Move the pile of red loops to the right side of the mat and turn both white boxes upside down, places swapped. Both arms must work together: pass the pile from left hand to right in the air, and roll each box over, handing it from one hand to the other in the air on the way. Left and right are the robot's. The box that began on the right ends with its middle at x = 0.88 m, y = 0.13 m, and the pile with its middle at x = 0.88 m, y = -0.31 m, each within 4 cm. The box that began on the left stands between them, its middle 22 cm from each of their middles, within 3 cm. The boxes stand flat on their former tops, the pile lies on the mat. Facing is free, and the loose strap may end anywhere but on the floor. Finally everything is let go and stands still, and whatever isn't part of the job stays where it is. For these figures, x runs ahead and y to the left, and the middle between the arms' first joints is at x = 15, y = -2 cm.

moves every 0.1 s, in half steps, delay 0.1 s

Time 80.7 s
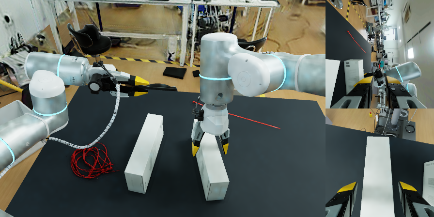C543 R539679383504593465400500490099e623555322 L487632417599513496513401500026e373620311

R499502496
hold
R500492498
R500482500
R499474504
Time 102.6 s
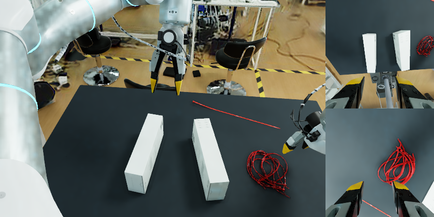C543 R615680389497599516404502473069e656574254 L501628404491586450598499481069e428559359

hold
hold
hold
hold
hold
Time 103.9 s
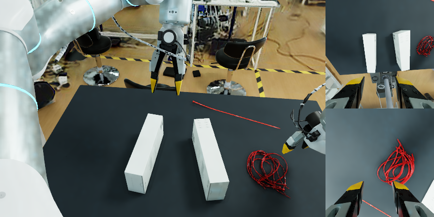C543 R614679389497599516404502473069e656574254 L501628404491586450598499481069e428559359

done
